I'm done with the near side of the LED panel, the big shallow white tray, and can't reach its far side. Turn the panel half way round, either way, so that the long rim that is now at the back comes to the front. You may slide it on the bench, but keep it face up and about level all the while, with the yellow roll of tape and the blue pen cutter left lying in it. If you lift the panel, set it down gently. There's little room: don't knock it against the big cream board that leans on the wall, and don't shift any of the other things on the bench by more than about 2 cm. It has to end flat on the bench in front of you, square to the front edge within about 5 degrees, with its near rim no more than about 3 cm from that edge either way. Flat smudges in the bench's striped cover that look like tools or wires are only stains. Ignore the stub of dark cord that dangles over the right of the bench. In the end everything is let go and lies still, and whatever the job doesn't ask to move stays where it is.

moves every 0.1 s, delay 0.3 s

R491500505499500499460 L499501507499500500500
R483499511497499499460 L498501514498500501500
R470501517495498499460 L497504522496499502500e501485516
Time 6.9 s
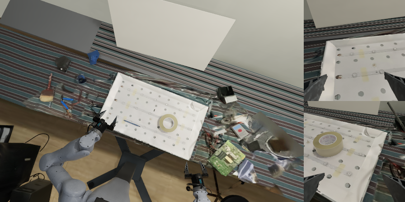C583 R564804192496558581600501504079e532768070 L433804268537558572589500454079e344796193

R465503519494497497460 L498506526495499502500e501481519
R454508520492495497467 L494511533495498503500
R448513520491496497485 L494516536493498503500
R444518518490495496500 L496521537491498503500e516493523
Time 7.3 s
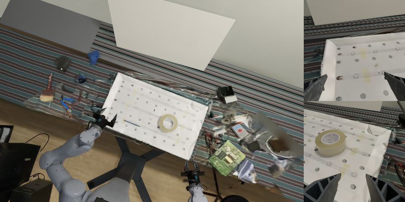C583 R555805197497564577600499504015e536768073 L433806276536563569589500455079e346794197

R444521515489493496500 L497521536491498503500e516489524
R446524512488493496500e529484542 L495523536492498505500
R447527510488493496500e529482550 L496526534492498504500
R446532505488493496500 L498529531491498503500e520488522
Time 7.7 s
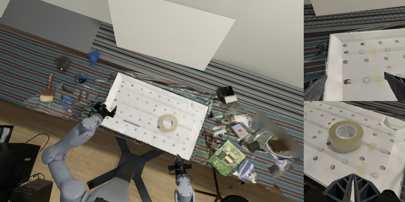C583 R535812204498575567600496508000e544766084 L431814290530572562590499457079e352791205

R447533503488493497500 L497530531491497504500e518480523
R448536498488493498500 L495530531492497505500
R451538496489493497500 L496532528492498504500
R460535492490494498500 L498530521493499503500
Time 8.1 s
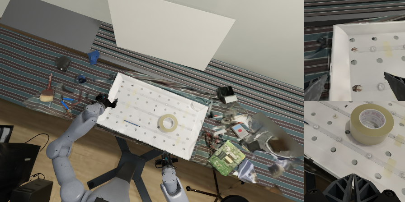C583 R516824206498585553599493515000e554761103 L429826303524581553591499460079e360788213

R467531491492495499500 L497525517495498503500
R480523493495497499500 L499517510497499502500
R485518492497497499500 L500513505498500502500e507487507
R494509496 L500507503e502487505
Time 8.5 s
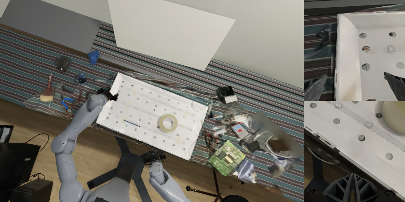C583 R501837205497591542597493521000e558760123 L428838312519587546593499462079e368783220

R497504498 L496501503
L498499501
hold
hold
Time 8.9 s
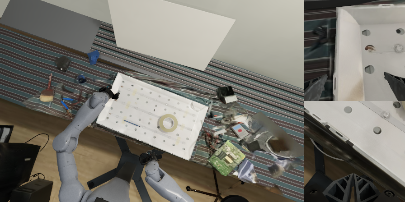C583 R497842203497592539597493524000e557761129 L428841313518588544592500462079e371781222

hold
R500502501 L500501501
R500504502 L500503502
R500504503 L499504503
R500504503 L500504503e501490503
R499504503 L500504503e500487504
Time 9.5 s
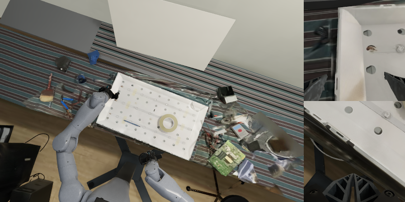C583 R497842203497592540597493524000e557761129 L428842314518588544593500462079e371780222

R499505502 L497503503
R500505502 L498504501
R500505501 L500505500
R500505501 L500506500
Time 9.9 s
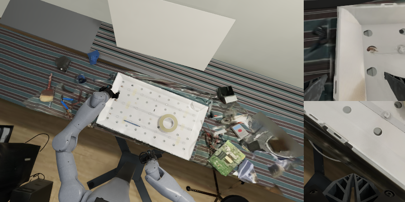C583 R497844205497592540597492524000e557762131 L428844315518588544593500462079e371778223

R499505501 L500507499e500492502
R500505501 L501506499e500491503
R500505501 L497504501
R500505501 L499504501
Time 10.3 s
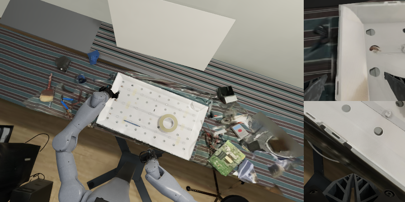C583 R498846205497592540597492524000e557762132 L428846314519588544593499462079e371777223

R500505502 L499505501
R500505502 L500506500
R500505501 L501507499e502495502
R499505501 L501506499e502493502
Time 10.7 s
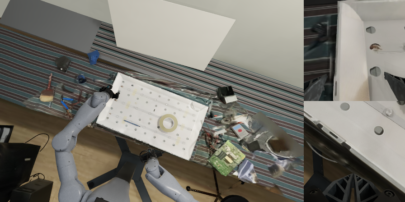C583 R498848206497592540597493524000e557763133 L427847315518588544593500462079e372775224

R499504500 L499504501
R499502500 L500503501
R499502500 L501504500
R499502500 L501505500
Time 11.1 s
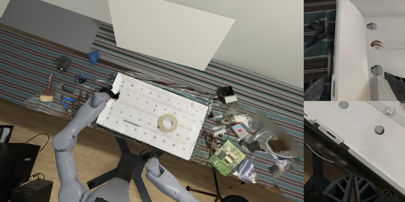C583 R498849207497592540597492524000e557763133 L427850315518588544593500462079e372775224

L501506499
L501506499
L501506499e502495502
L500506500e503494502
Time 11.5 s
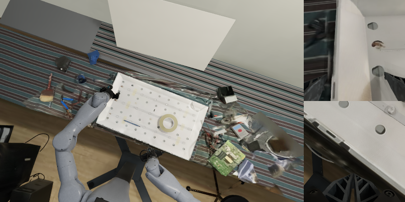C583 R498850207497592539597493524000e557763134 L427851315518588544593500462079e373774224

L500500500500500500500
L500500500
hold
hold
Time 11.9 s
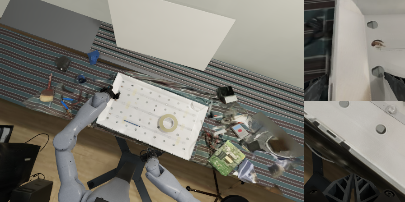C583 R498850207497592539597493524000e557763134 L428852315519588545593499463079e373773225

hold
R501501502 L500498499500501501460
R503504505 L500497500500501501460
R503504506 L501499501500500501460
R501502504 L505500499500501499460
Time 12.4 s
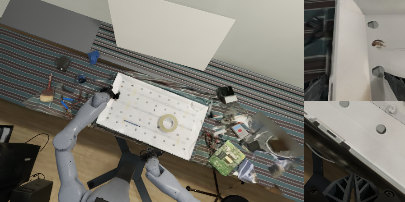C583 R498850207497592539597493524000e557764134 L428852315518588544593500462065e373773225

R500502503 L506500499500501499460
R500503503 L505499499500501499460
R503503505 L501499493500499499490
R506503506 L497498487500497499490e485493496
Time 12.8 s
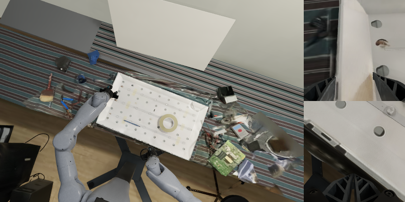C583 R499851209497592539597493524000e557764135 L426852316517588545593501463047e373773225

R510503505 L491499482500495499490e480494493
R514502506500500500500 L487501480500494500490
R520499508 L484503476500492500490
R523497509502500499500 L481502471499491500490
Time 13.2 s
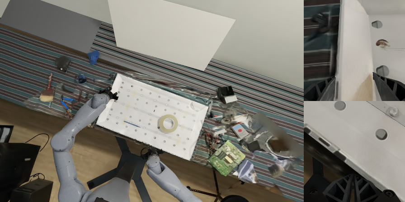C583 R499853209495593538597495526000e557764135 L424852311515588546594500467047e368772223

R518496508 L486503478499494500490
R518496508502501499500 L486505478499493500490
R520496509501500500500 L483506472499490500490
R520496510 L483505472499492500490
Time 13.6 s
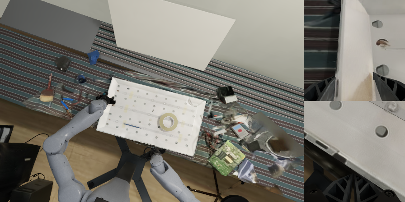C583 R504854210493593537596496527000e557763132 L418852303511587548597500478047e359771219

R521495512 L484506470498492501490
R521495512502500499500 L483508466498490501490
R519494512502500500500 L486508469498492501490
R518496513501500500500 L487509467498492501490
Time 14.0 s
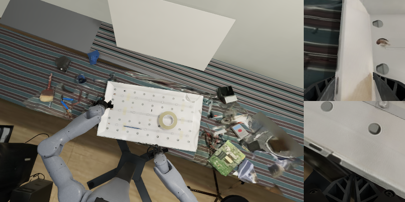C583 R509854211492593536596498528000e557763130 L413852294505587549600500491048e352771214

R519496516 L486510463498490501490
R518494515502500499500 L488511466497491500490
R516493515502499500500 L489512465497491501490
R517493517 L489510458497490501490e489506488
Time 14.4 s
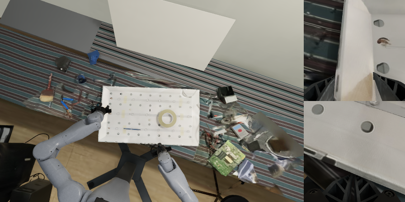C583 R515854214490593535596499530000e557762129 L408852283498586551600499505048e347771210

R517493516502500499500e499491507 L486512448497486501490e487506485
R513494516502499499500e499491509 L490512453496490501490
R512495517501498500500 L490511451496488501490e492502490
R511496517 L493511454495492501490
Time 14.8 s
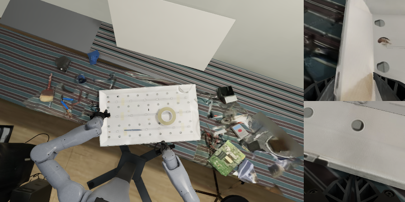C583 R520853217489593535595500531000e557761130 L406852275493586550599499515048e344771207

R508498513 L493514455495491501490e494504493
R504499511 L497514467495496501490
R503498511 L498511475496496501490
R503496511 L497511472495496501490
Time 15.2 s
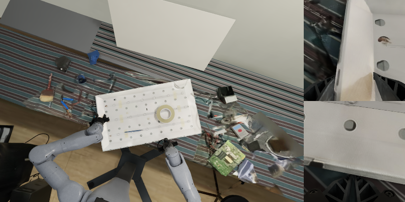C583 R524853221488593534595500532000e557759133 L403852265487586550596498528048e342772205

R502496509502499500500 L498511475495498501490
R502495509 L497511473494497501490
R501495508e499492505 L498511476495498501490
R501495507e499492505 L497513471494496501490
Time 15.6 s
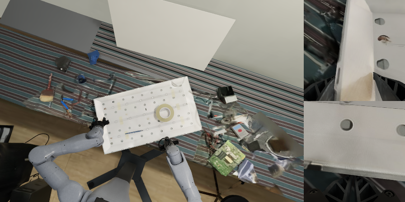C583 R525853223488593534594500533000e557759135 L403852261485586550595498532048e342772204

R502496508 L498513476495498501490
R501495509 L498512481495499501490
R501495508 L498510479495499501490
R500495507 L498509480495499501490
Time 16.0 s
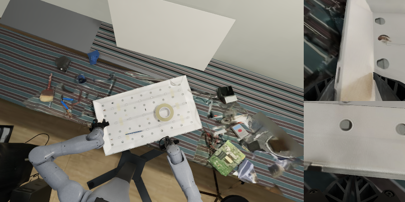C583 R526853224488593534594500533000e557757136 L403852258484586549593498535048e341772204

R499495506 L498510483495500501490e501496502
R499495506 L498510485495500501490e501496502
R499494506 L497509485495500501490
R499494505 L497508485495500501490
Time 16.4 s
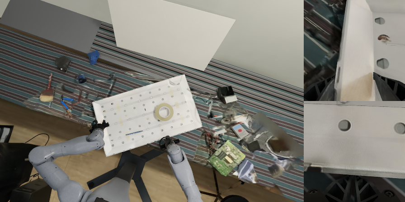C583 R527853224488593534594500533000e557757136 L403852256483586549593497537048e341772204

R500500500500500500500 L500500500500500500490
L500500500
hold
hold
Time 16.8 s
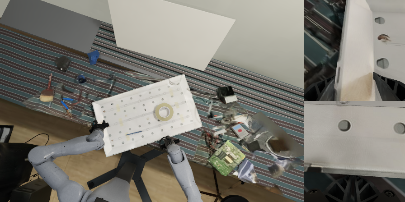C583 R527853224488593534594500533000e556757136 L403852256483586548593497537048e341771205

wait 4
L500499499499500500523
L500497499499500500523
L500491499500500500519
L501484501
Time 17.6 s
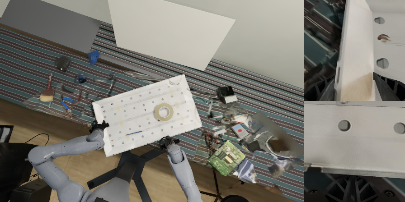C583 R527853224488593534594500533000e556757136 L403852256483586548593498537050e341771204

R500499500 L501482509498506501500
R499499499 L500483515496511502500
R499499498 L498485523495515503500
R499499497 L497486526493519503500
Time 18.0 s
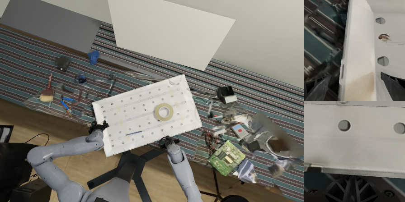C583 R527853224488593534594500533000e557757136 L403849255484588545594500533069e341769204

R500499496 L496487532492522504500
R500499496e500494498 L495488536492525504500
R500499496e500493498 L496490537492527503500
R500498496 L495491537493526502500
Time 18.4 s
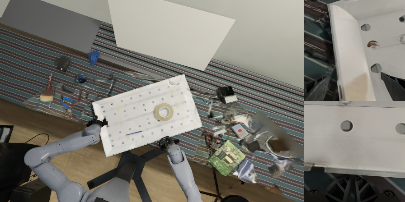C583 R526853224487593534594500533000e557757136 L402845263490592538600509504069e340767204

R500498496 L495494537493526501500
R500500495500500500500 L496495537493527501500
R501500495 L496497536494528500500
R501500495 L490495539495532502500e533456527
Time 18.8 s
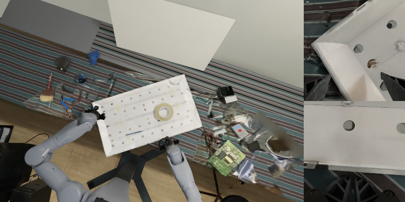C583 R525852223487593535594500533000e557756135 L400843276501596528592510461069e344764208

R501499495 L486495542494536502500e541463529
R500500495500500499500 L484497544493541502500e552471533
R501500495 L481498541493542502500e556481533
R500500495 L477498536493543503500e559493532
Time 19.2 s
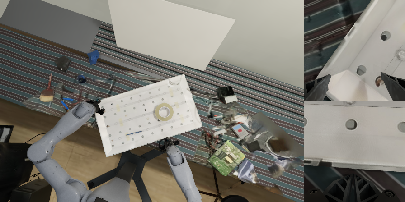C583 R525852222487593535594501533000e557756134 L403844287512597522577505437069e352757215

R501500496 L476498527493538505500e553502527
R501501496 L479499518494530505500e546511521
R501501496 L487500510497515504500e527510511
R501501497e500495500 L495501505500503502500
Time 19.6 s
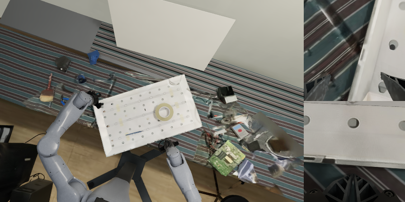C583 R525851221487592536594500534000e557756133 L401845299522597512546500411069e364753222

R501501497e500495501
hold
hold
hold
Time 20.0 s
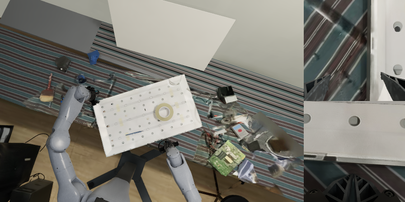C583 R525851221488593536594500533000e557755133 L397845301519598507534500406069e372756226

hold
R500497501 L502507498500500500460
R499495503 L503516495500500500460
R499498504 L503520492500500500460
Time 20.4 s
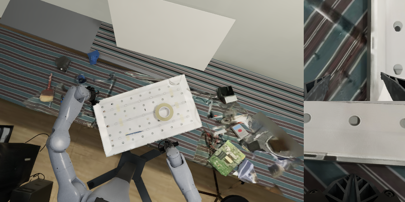C583 R525851220488593535594500533000e557755133 L397845301519598506534499406069e372756226

R499501504 L501520493500500500462
R500500500 L500500500500500500500
R500500500 L500500500500500500519
L499494509503499500527
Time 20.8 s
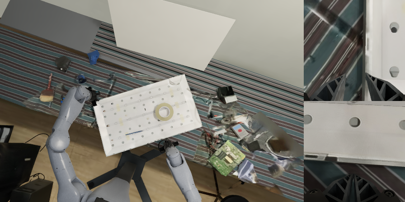C583 R524851221488593535594500533000e557754133 L398848301520598508534501406008e372756226

L500503500500500500519
hold
R500498501 L502500499500500500474
R500498501 L502500499500500500474
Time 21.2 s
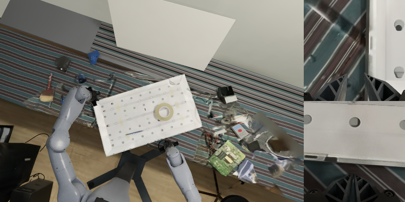C583 R524851221488593535594500533000e557754133 L398848301520598508535501406025e372757226

R499500502 L503505494500500500487
R499503504 L503507489
R499504505 L504508484
R499502504 L504507484499501500500
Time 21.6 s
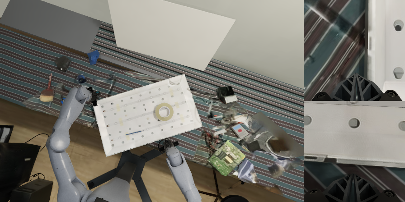C583 R524851221488593535594500533000e557754134 L399849300520598508534501406000e371756225

R501502504 L503507481
R503503506 L502505480
R505502507 L499503476497501500500
R507499511 L497503471496502500500
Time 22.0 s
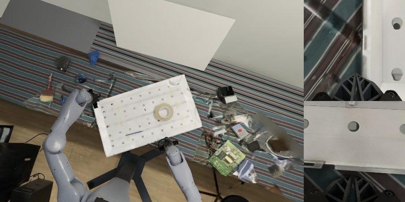C583 R525852223488593535594499533000e556754136 L399851296519598509534502406000e366755223

R510497515502499501500 L496504464495505500500
R511496517503499501500 L495506459493507500500
R511496519503500501500 L496505455492507500500
R509496520503500501500 L497504454493507501500
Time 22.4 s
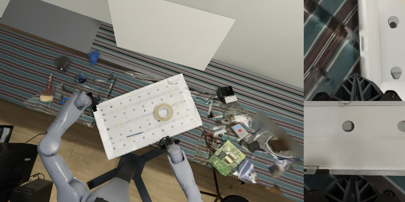C583 R528853225487593534594501534000e556754138 L397850289519598508532501405000e360752220

R504495515 L499502467495505501500
R503497517 L501501467495505501500
R504497520503499501500 L501500462495507502500
R502495517503499500500 L502503467495505500500
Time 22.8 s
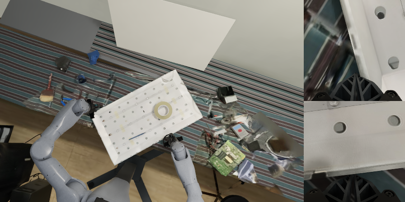C583 R533853230488593536594500533000e555754141 L394851275517599500524496403000e353750215

R501495516 L505505466495505500500e488504491
R503495520502499502500 L505504460495507502500
R502494518503499501500 L507503465495506501500
R500494518503499501500 L508500466496506501500
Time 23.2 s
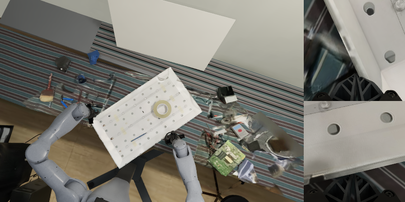C583 R536853234488592536594500533000e554754144 L393851266513599496518494402000e348749212

R500495521503499502500 L508500462497506502500
R499497519502499501500 L508501467497505501500
R498497519502499501500 L510500467496509499500
R498498521502498502500 L511500462496513499500
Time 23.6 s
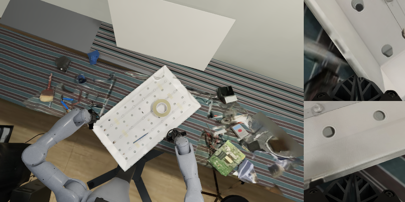C583 R540853240488592538595499532000e553755148 L394852254509599492511492401000e345749208

R497497517502498502500 L510500467496510499500
R496497517 L512500467496511499500
R496497519 L513499464497514499500
R495497517502499502500 L512499468496511499500
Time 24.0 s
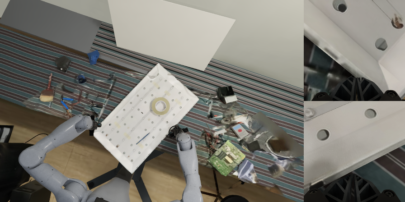C583 R543853246488591539595499532000e551755153 L396851243507599489498489401000e342749206

R494496517502499502500 L513498469497510499500
R494497519502499502500 L516501465497513500500
R493497516 L514501469496511499500
R491498516501498502500 L514502471497511500500
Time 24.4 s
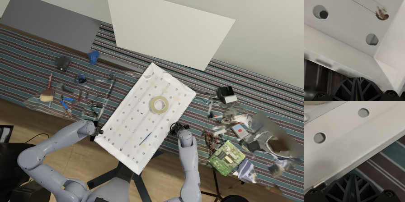C583 R544852251488591540595499532000e549756157 L399851234504599486484487402000e342749205

R492498519501498503500 L517501467498514500500
R491500517501498502500 L515500470497512500500
R490502518 L515501472497511500500
R491502520501499502500 L518501470498514501500
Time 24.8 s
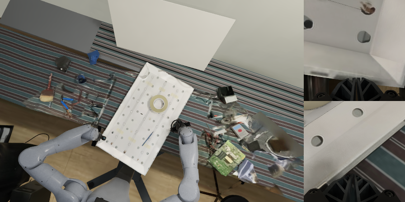C583 R546852258487590542595498532000e547758162 L404852223501599483468484407000e344748207

R490500516501498502500 L516500473497512500500
R487500514502498503500 L517501474497511498500
R487500516502497503500 L521501472498512497500
R486501512501497503500 L518501475499510498500
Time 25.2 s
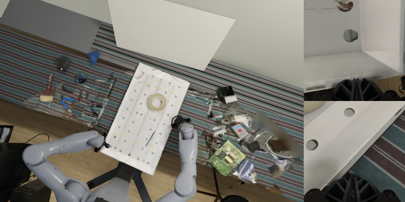C583 R547852264487589543595498532000e543760168 L409852213497598480454481413000e349746212

R484503512502497503500 L520500477499509497500
R484504513503497503500 L525499475499510495500
R485503509502497503500 L528498476499510494500e517502512
R484501509501497503500 L540498466498514493500e528503519
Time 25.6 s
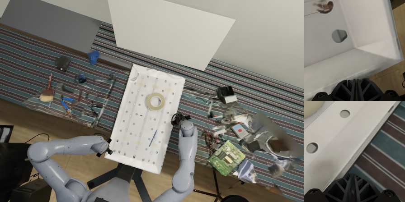C583 R546851269486588546594498533000e540762171 L414853206495598479445480419000e354746216

R483500511502497504500 L539497460497517493500
R483501508502497503500 L529498478500511495500e524503514
R485501508502497503500 L530497471498513495500
R483500511502497503500 L553498456498521492500e550507526
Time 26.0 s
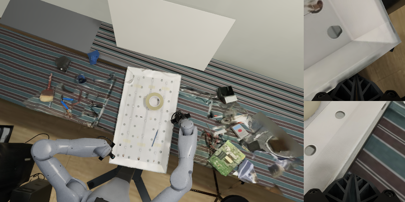C583 R545851273484586548594498534000e538764173 L422852200498598479437483425000e359746219

R483500509501497503500 L534499464497515494500
R482503508501497503500 L545502466499516493500e546508520
R484502510503497503500 L540500463498518494500
R484501507502497503500 L554502454498522492500e562509524
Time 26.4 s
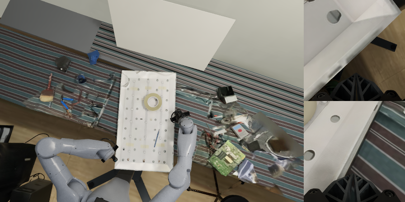C583 R544851277483584551593498536000e536766175 L430852195501598479430486430000e366747222

R480502505501496504500 L543501460497518493500
R480503506501496504500 L528501483500510496500
R484502505501497503500 L525498489501508495500
R481503503501497502500 L527498491501504495500
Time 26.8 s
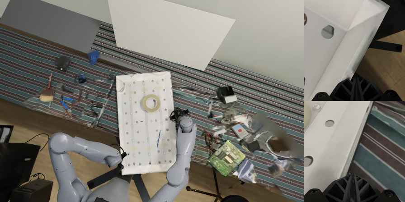C583 R542850280480582554593498538000e534768177 L440852184501597476418487444000e380749227

R478504502502497501500 L534499488501502495500
R478504500501497502500 L529499492502501495500
R477504498500497502500 L532498495502500495500e525501501
R471506498501496501500 L547498493504499494500e539504500
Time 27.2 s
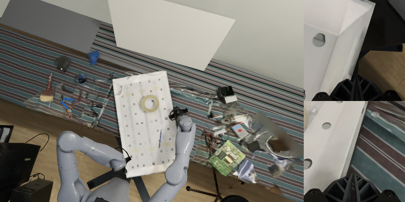C583 R540850283481580557592495538000e533769177 L449852177502597475413489451000e390751229

R474506498501496502500 L538498494503501494500
R470509497500495501500 L534498499503500495500
R467509497500494501500 L537498496502500495500
R470509496499495502500 L535497500503500494500e524495496
